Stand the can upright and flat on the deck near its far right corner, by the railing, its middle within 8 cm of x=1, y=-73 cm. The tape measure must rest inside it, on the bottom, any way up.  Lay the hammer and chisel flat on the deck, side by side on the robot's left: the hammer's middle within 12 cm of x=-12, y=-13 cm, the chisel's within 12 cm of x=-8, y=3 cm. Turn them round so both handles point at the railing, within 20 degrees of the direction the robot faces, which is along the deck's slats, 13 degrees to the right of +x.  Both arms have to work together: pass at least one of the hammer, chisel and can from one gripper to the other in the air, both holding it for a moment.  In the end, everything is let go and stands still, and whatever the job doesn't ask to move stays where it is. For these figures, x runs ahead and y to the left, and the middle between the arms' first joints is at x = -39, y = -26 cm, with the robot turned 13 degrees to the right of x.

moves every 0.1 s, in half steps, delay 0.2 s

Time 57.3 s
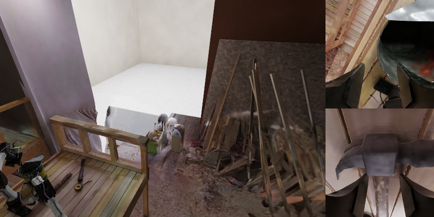C527 R250840490500600500405500530055 L178780523489586550598501520055

R519424501498506499500 L492548515491502498500
R536406494497510497500 L489568520489502497500
R547396490497516497500 L487578525487504498500
R558406485496518495500 L484564524489502499500
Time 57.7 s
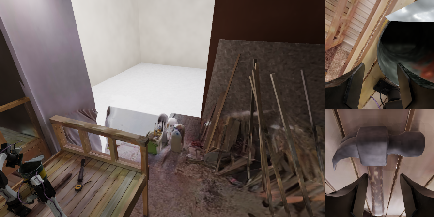C527 R247833491497600502405496529055 L177786524491588547598499519055

R577398479499528496500 L485554521492502502500
R591388477504536499500 L486548517
R596382478505538503500 L489544512495502504500
R606382479507544502500 L488534508495500504460
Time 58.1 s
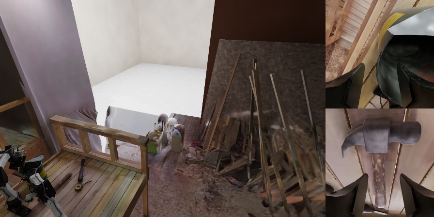C527 R250827490498600502406497534055 L177796526494590543598498518055

R614394483507550502500 L487526506497500503460
R613412481506548498500 L490520503497500503461
R615412480508552500500 L491516498497500503483
R615408480509554502500 L493510498496500501494
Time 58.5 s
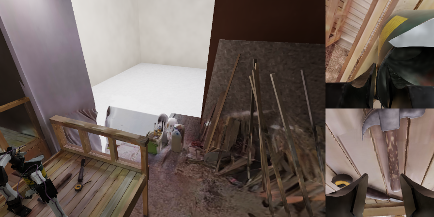C527 R260815488494600506413492549055 L176800527493590543598499517006

R605416481509548502500 L499510498496500499495
R606410483509552503500 L499510498498498499495
R609410482509558503500 L499510498498498499495
R597428482506548500500 L499512496
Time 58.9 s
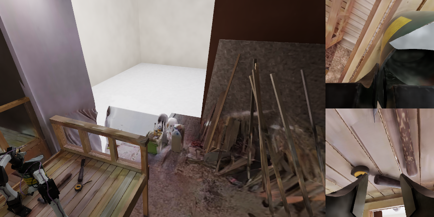C527 R268806488492599512424486564055 L175800527492590543599501517005

R603424480509552502500 L499510498
R606422477509556502500 L499510496
R613414479510562505500 L499510498
R615408480513566509500 L499508498
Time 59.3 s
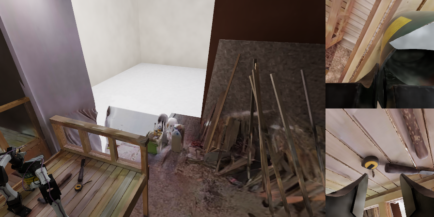C527 R276799488492598517439481577055 L175800527492590543599501517005

R609406482515566510500 L499494498
R601406482519566513500 L499482496
R592408485519562515500 L499452498
R588408486522560517500 L499422498
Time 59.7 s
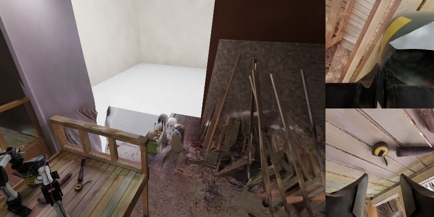C527 R286791489493597524462475589055 L175800527492590543599501517005

R577418485519550513500 L499416498
R573420485519548513500 L510404497502500499495
R571422485519548515500 L522406489
R571426485519546515500 L527414486496502495495
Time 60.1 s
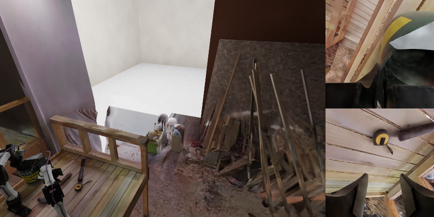C527 R292784490493594532482467593055 L174791529491590543599502517005

R573422485520548517500 L549426483496504495495
R571418485522550518500 L571440479496506493495
R565422487522546518500 L573454478496504493495
R564426483520544517500 L581462478500502492495
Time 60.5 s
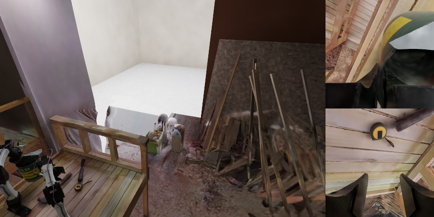C527 R296779491493592539501461592055 L180781529492590542599503511005

R562428484520544517500 L581466476503500495495
R562426486520544519500 L587464478507502496495
R559434482519538515500 L570462475509498495495
R559436482519538515500 L566466470507496496495
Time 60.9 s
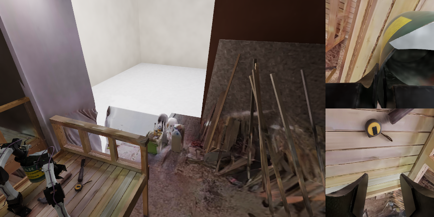C527 R299775493494589545517457589055 L193780529498592540600502502005

R559434480520540517500 L570472469505496496495
R560428484523542520500 L579474472503498497495
R558432483520538517500 L567476474505498494495
R556432484522538518500 L563476473505496494495
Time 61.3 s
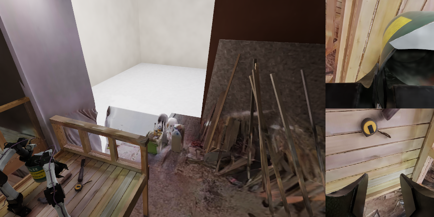C527 R301772494495587549530454584055 L206778528500591541600502496005

R554432484522538518500 L563474475507496496495
R554432484523542520500 L572472475508498498495
R552434485520536519500 L560472476508496493495
R552434485520538519500 L556470479508494493495
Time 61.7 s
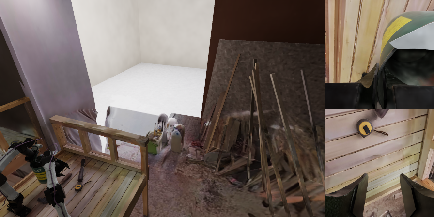C527 R304769495497584554543453577055 L219778527503591540599502489005

R552436485521538521500 L560468484508494493495
R554438486521542521500 L571466487509496495495
R550448485518536518500 L562466490508498493495
R548446486518538520500 L562466498508496493495
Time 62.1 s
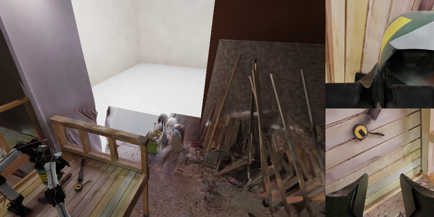C527 R305764496497581559555452569055 L230778523505591540599502484005

R549444488519538522500 L565468502508496493495
R549440490521542523500 L576468504509496495495
R547448488518536518500 L564468504510496493495
R542454487516536518500 L563468502508496491495
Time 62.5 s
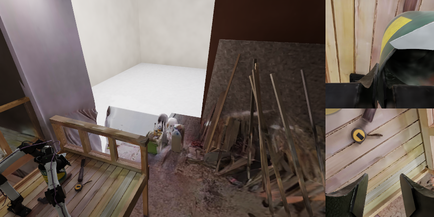C527 R307761497498578563566454559055 L242777522508591540597502478005

R543456489514538521500 L565466502510496491495
R546456493515542523500 L577464506510498493495
R543464491511536517500 L564468506510496491495
R541468490511536517500 L566470503508498491495
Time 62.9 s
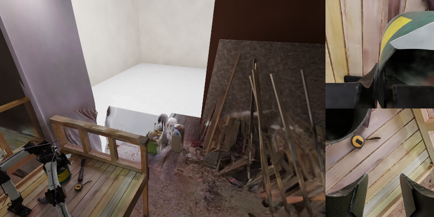C527 R308756498499574568576457548055 L254776521510591540596502472005

R539470491512538519500 L568468503508498491495
R541466492515540523500 L581464505510500491495
R541466492514536519500 L562468505510498491495
R540462494518540524500 L555480502506496492495
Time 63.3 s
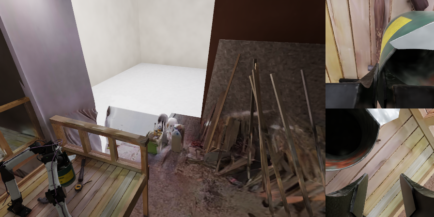C527 R309755499502572569584462538055 L267776520513591540594501467005

R539456497522544531500 L553486503507496494495
R539454499524550539500 L548494507505496496495
R538448501529554541500 L538506508503496497495
R534446500530556545500 L517504509503494497495
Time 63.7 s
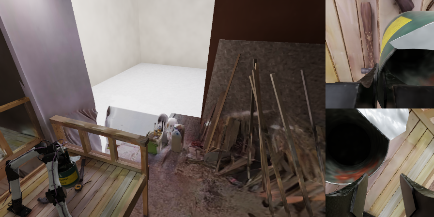C527 R311755500505571570592469525055 L276778519514591538593502463005

R533444499531556547500 L508500512505490494495
R536450496526556545500 L506496513507490494495
R538458495521554544500 L506494515507492494495
R536470494515546535506 L509486516508492491495
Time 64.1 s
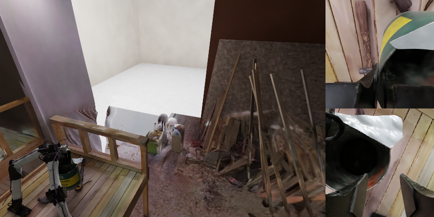C527 R311754502508568573599484504055 L277782518511593536593504463005

R534480494510538526506 L509482516510492491495
R532488495506530519500 L509482516508492491495
R529488493504524513500 L509484516508492491495
R529494493503520510500 L508482514508492491495
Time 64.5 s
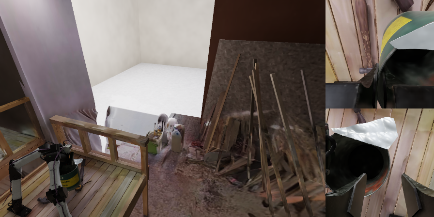C527 R312754503511568572599496489060 L277782518511593536593504463005

R529496491500516506500 L508482514508492491495
R528498490499514504500 L507482517508492491495
R528502490497514505500 L507484517508492491495
R526502488497512503500 L508482514508492491495
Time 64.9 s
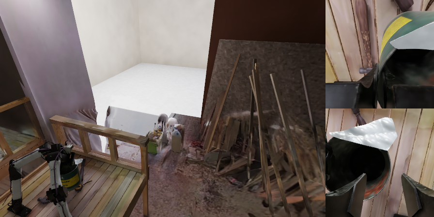C527 R313755504512569571599498485060 L277782518511593536593504463005

R527500486497512503500 L508482514508492491495
R525500484495510506500 L508484514508492491495
R526496482497510505500 L508482514508492491495
R525490480500510506500 L507484517508492491495
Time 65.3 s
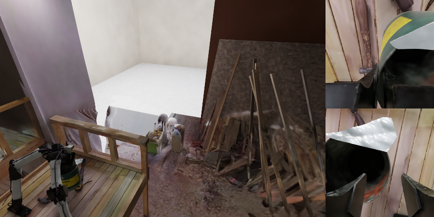C527 R313757505513571569599496485060 L277782518511593536593504463005

R521486479502510506500 L507482517508492491495
R521486479502510506500 L508482514508492491495
R521486479502510506500 L508484514508492491495
R522486481502510506500 L506482515508492491495
R522486481502510506500 L507482517508492491495
R520486482502508506500 L508484514508492491495
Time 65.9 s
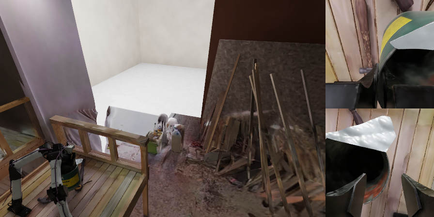C527 R313758505514572568599496484060 L277782518511593536593504463005

R518484482504506505500 L508484514508492491495
R518484484504506505500 L506484515508492491495
R518484484504506505500 L506484515508492491495
R518484484504506505500 L508484514508492491495
R516484483504506505500 L508484514508492491495
R516484483504506505500 L507484517508492491495
R514484483504504505500 L506484515508492491495
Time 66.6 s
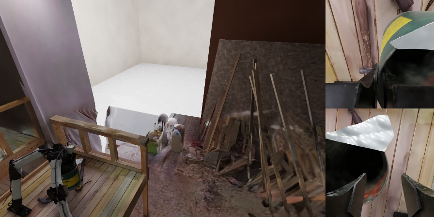C527 R314758505515572568598497482060 L277782518511593536593504463005

R511484482503504503500 L508484514508492491495
R511484482503504503500 L508482514508492491495
R511484482503504503500 L508484514508492491495
R512484484503504503500 L506482515508492491495
R512484484503504503500 L506482515508492491495
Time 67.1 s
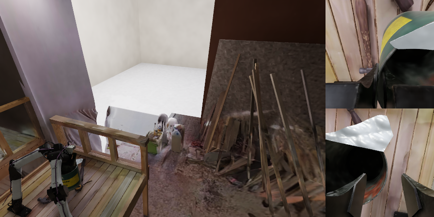C527 R315758505515572567598497482060 L277782518511593536593504463005

R510482485505502503500 L508484514508492491495
R511482486505502503500 L508482514508492491495
R511482486505502503500 L507484517508492491495
R511482486505502503500 L508484514508492491495
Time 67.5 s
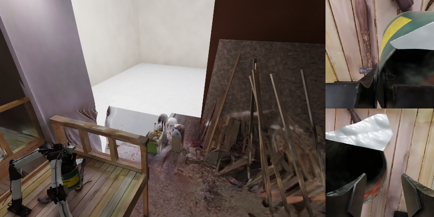C527 R315758504515573567598497481060 L277782518511593536593504463005

R511482486505502503500 L506482515508492491495
R511482486505502503500 L506482515508492491495
R509486489 L506482515508492491495
R504492493 L508484514508492491495
L508484514508492491495
R499508502 L506484515508492491495
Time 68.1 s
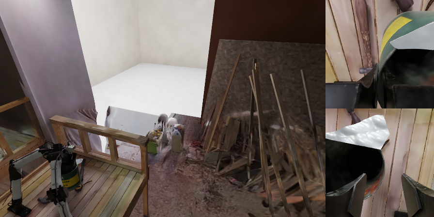C527 R316755503514571569598499481060 L277782518511593536593503463005

R499510502 L506484515508494493495
R499510502 L506484515508494493495
R499508502 L506484513508494493495
R499506502 L506484513508494493495
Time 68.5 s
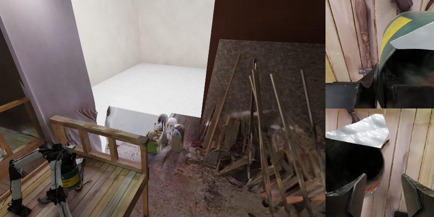C527 R316755503515571569598499481060 L277782518511593536593503463005

R499506502 L506484513507494494495
R499506502 L506484513506494492495
R499506502 L506484513506494492495
R499506502 L506484513506494492495
R499506502 L507484510506494492495
R499506502 L507484510506494492495
R499506502 L507484510507496494495
R499506502 L507484510507496494495
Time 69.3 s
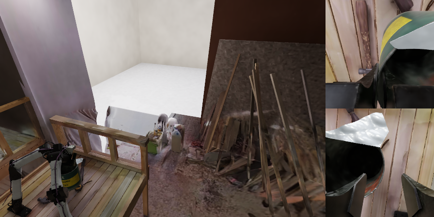C527 R316756502515571569598499481060 L277782519511592537593503464005

R499504502 L505484511507496494495
R499504502 L505484511507496494495
R499502502 L505484511507496494495
R499504502 L505484511507496494495
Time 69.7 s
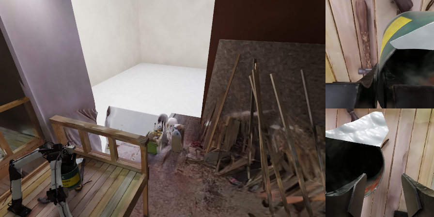C527 R316756502515571569598498481060 L277782519511592537593503464005

R499510502 L505484511507496494495
R499518504496502501500 L505484511507496494495
R498534509494504502500 L505484511507498494495
R498544513497504505500 L507486508507498494495
R496562516495504506500 L506488507505498494495
R494558523498504507500 L503490503
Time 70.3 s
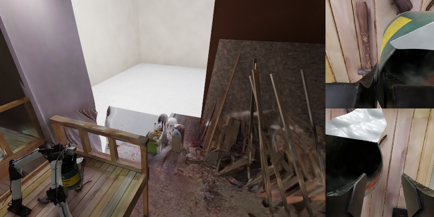C527 R317763501517576563598495479060 L278781519511592538594503465005

R490534528505504509500 L501490504
R488526531507504508500 L501490502
R489522526507504508500 L502490501
R492522521506504507500 L502490501
